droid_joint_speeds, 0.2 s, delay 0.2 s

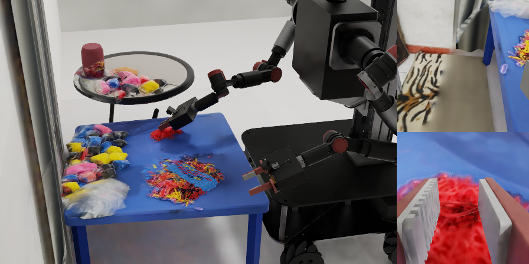R joints 127 -110 -105 -55 -51 61 58, 576 -194 38, 73 -35 -58, -42 -91 1, 22. L joints -49 -89 107 -141 28 34 -20, 390 397 141, 93 -1 -37, -1 -100 1, 70. Camera 810 1720 1118, -17 -85 -50, -98 19 0

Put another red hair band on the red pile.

[0.01, -0.01, 0.00, 0.02, 0.00, 0.00, 0.01, 0.47, 0.00, 0.00, 0.00, 0.00, 0.00, 0.00, 0.00, 0.00]
